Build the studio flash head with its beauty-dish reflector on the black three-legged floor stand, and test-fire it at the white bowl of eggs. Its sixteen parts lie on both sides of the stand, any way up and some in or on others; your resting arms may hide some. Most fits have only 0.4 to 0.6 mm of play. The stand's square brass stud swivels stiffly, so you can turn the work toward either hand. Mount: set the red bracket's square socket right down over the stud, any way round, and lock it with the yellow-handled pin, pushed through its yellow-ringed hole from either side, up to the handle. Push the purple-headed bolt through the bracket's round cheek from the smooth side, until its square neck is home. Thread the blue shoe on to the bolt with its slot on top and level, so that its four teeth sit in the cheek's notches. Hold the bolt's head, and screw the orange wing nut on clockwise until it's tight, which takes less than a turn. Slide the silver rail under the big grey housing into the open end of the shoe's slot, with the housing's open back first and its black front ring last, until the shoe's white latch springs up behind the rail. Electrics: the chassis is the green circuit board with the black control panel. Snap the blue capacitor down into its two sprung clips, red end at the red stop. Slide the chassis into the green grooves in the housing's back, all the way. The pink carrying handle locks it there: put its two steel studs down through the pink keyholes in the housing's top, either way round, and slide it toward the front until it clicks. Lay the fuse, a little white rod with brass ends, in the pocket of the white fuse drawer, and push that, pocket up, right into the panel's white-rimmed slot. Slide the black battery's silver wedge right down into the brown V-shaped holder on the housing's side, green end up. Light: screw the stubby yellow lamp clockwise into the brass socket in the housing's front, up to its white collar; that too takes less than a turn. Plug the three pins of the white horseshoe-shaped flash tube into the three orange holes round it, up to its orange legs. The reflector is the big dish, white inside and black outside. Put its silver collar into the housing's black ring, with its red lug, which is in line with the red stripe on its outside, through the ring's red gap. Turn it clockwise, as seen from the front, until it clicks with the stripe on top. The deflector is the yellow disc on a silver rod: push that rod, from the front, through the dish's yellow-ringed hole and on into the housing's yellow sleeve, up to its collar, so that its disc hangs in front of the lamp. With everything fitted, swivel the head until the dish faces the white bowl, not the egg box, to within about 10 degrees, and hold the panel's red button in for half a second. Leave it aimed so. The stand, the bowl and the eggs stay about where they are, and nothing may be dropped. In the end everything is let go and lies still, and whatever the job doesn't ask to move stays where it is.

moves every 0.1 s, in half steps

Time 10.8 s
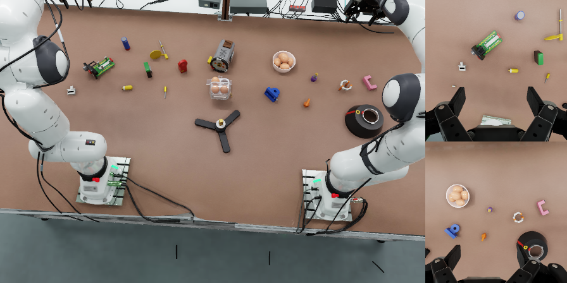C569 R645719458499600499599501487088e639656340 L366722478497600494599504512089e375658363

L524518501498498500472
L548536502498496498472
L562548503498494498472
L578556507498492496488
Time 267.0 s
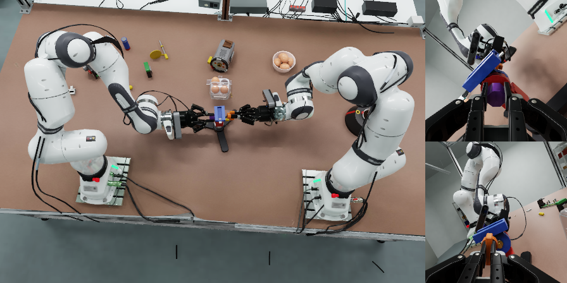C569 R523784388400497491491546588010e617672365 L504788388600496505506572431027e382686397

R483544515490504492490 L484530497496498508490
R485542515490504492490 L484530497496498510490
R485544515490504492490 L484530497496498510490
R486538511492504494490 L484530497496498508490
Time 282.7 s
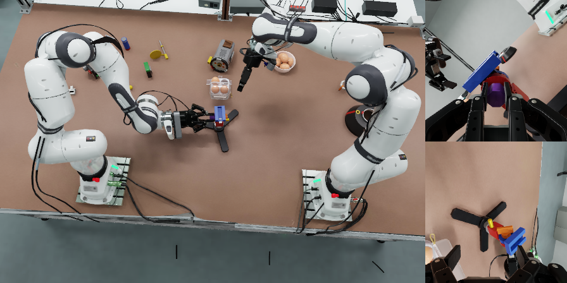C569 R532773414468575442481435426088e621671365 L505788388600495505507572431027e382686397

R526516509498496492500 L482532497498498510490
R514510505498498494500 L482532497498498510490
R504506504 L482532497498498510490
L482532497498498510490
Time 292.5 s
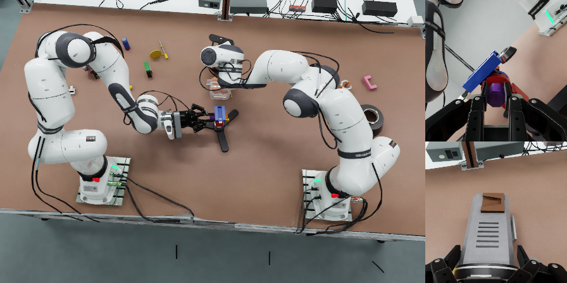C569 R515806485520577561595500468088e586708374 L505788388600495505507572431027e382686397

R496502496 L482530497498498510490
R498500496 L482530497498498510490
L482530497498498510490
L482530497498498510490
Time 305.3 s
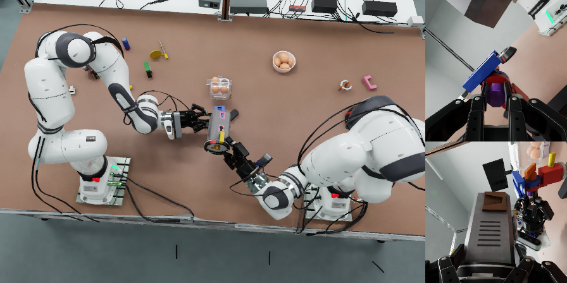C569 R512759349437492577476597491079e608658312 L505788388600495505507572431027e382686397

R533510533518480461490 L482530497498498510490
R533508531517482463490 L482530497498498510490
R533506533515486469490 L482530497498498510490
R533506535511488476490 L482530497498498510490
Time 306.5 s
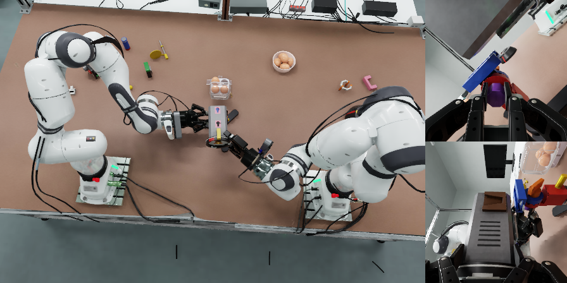C569 R512765358426498568498600501079e613657317 L505788388600495505507572431027e382686397

R527510519 L482530497498498510490
R525510513 L482530497498498510490
R524508509 L482530497498498510490
R524508509 L482530497498498510490
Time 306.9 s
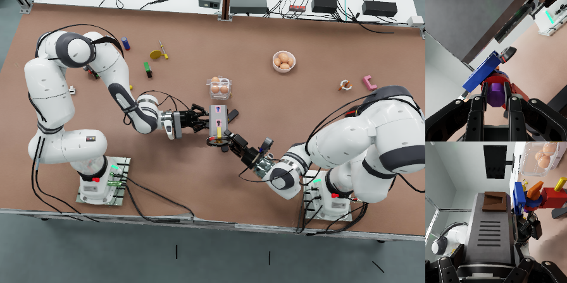C569 R513766359427499568499600501079e612657317 L505788388600495505507572431027e382686397

R522506507 L482530497498498510490
R516502505 L482530497498498510490
R510496500 L482530497498498510490
R504492496 L482530497498498510490
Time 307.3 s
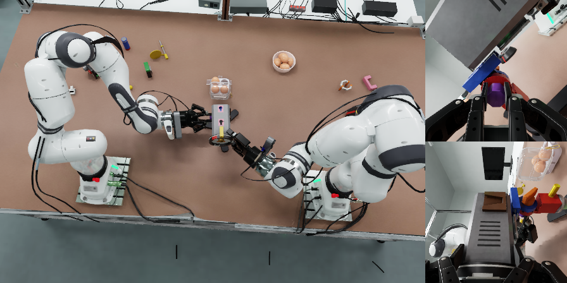C569 R515767360427500568500600500079e612657318 L505788388600496505507572431027e382686397

R502488494 L482530497498498510490
R500488494 L482530497498498510490
R502488498 L482530497498498510490
R502492500 L482530497498498510490
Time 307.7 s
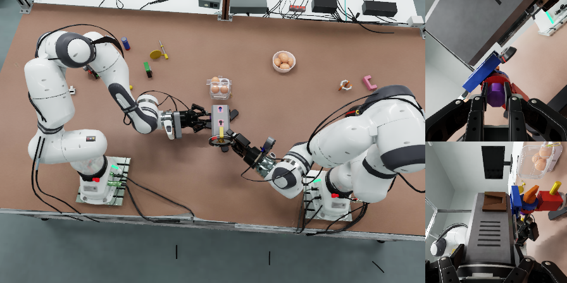C569 R515766360427500568499600500079e613656317 L505788388600496505507572431027e382686397

R504496502 L482530497498498510490
L482530497498498510490
L482530497498498510490
L482530497498498510490
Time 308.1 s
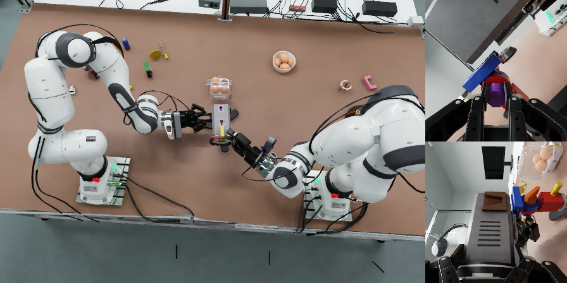C569 R516766360427500568499600500079e614656317 L505788388600496505507572431027e382686397

L482530497498498510490
L482530497498498510490
R500510500 L482530497498498510490
R502518500500498498490 L482530497498498510490
R504526500 L482530497498498510490
R504532500500496496490 L482530497498498510490
R502530500 L482530497498498510490
R498526500 L482530497498498510490
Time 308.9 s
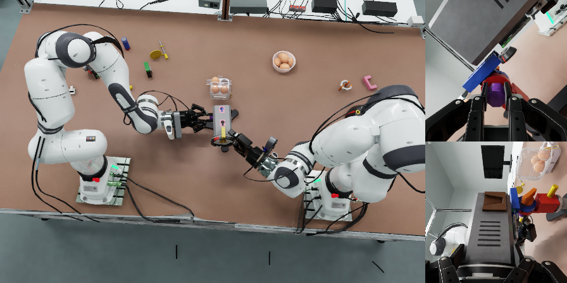C569 R517767360426501567501600500079e614656317 L505788388600496505507572431027e382686397

R496522504 L482530497498498510490
R492520508 L482530497498498510490
R492520512 L482530497498498510490
R493520514 L482530497498498510490
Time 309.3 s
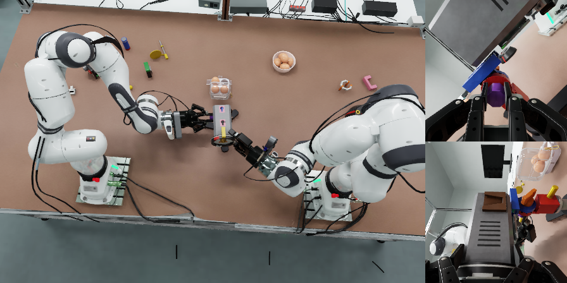C569 R517767360426501567501600500079e614656318 L505788388600496505507572431027e382686397

R493520516 L482530497498498510490
R493522516 L482530497498498510490
R493522516 L482530497498498510490
R493522518 L482530497498498510490
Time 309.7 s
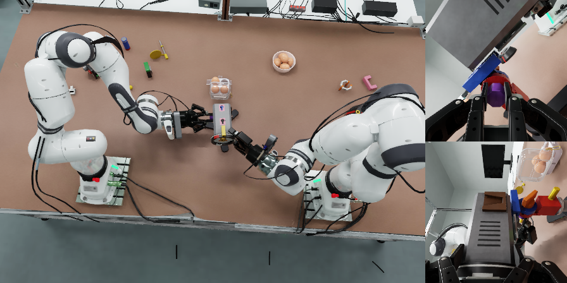C569 R517767362425500567501600500079e614656318 L505788388600496505507572431027e382686397

R493522520 L482530497498498510490
R493522520 L482530497498498510490
R493522518 L482530497498498510490
R493522516 L482530497498498510490
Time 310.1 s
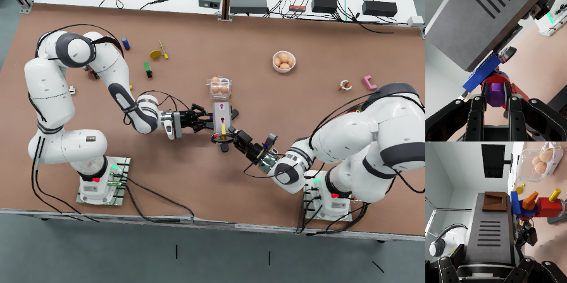C569 R517767363425500566501600500079e614656319 L505788388600496505507572431027e382686397

R493522514 L482530497498498510490
R493522514 L482530497498498510490
R493522514 L482530497498498510490
R495522514 L482530497498498510490
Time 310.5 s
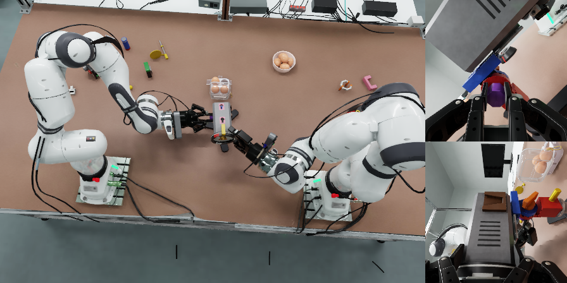C569 R517767363425500566501600500079e614656319 L505788388600496505507572431027e382686397

R495522514 L482530497498498510490
R495520514 L482530497498498510490
R495514514 L482530497498498510490
R495512514 L482530497498498510490
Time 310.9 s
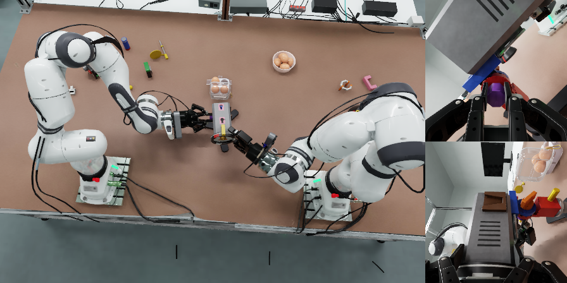C569 R517768363424500565501600500079e613657319 L505788388600495505507572430027e382686397

R495512518 L482530497498500510490
R495512524 L482530497498500510490
R497518524 L482530495498500510490
R501522524496506498490 L484530495498500510490
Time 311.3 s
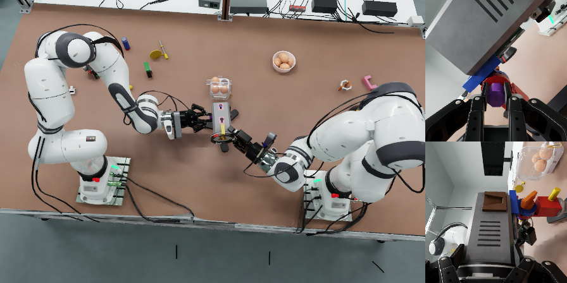C569 R516768364424500565500600500079e613657320 L505788388600495505507571430027e382686397

R497522518496504498490 L482530495498500510490
R494520510 L482530495498500510490
R490510504498500498490 L482530495498500510490
R488500500500500500490 L482530495498500510490
